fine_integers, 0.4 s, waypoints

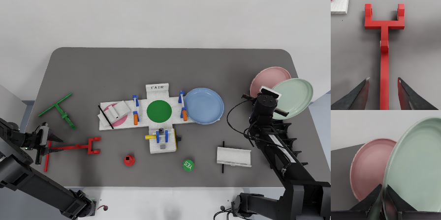R 420 -416 195, 78 -52 -35, -53 -85 8, 4. L 238 442 60, 6 -61 -79, -99 -11 0, 32. Camera 16 7 896, 43 -1 -90, 1 -100 1
41977,-41608,19538,22414,-5762,15176,435,23780,44225,5966,19474,-17495,6696,3243

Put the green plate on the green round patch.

40867,-34880,19384,24128,-175,13613,0,23784,44220,5956,19458,-17528,6705,3248
